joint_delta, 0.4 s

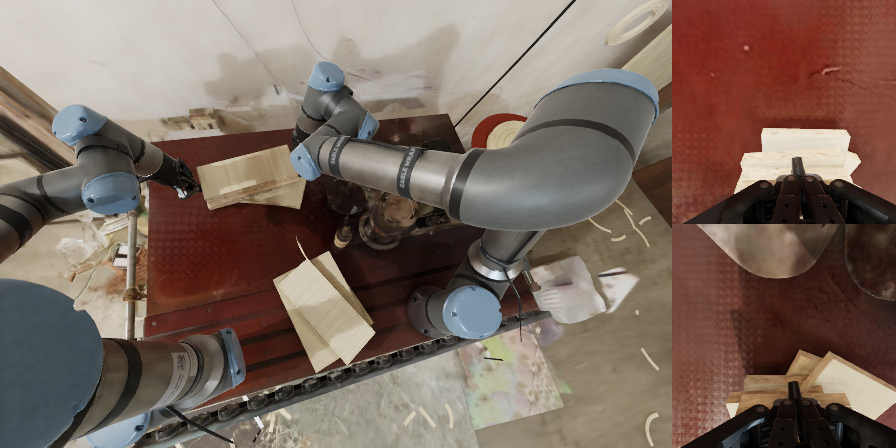R joints -54 -115 -101 -47 105 119, 547 -44 86, -5 28 -96, -99 -15 1, 0. L joints -78 -99 -120 -52 74 -87, 501 257 88, 4 -28 -96, 99 16 0, 0. Camera 97 5 776, 30 -18 -94, -22 -97 11

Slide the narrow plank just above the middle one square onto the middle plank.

R499486528483507469499 L505509487509494480500
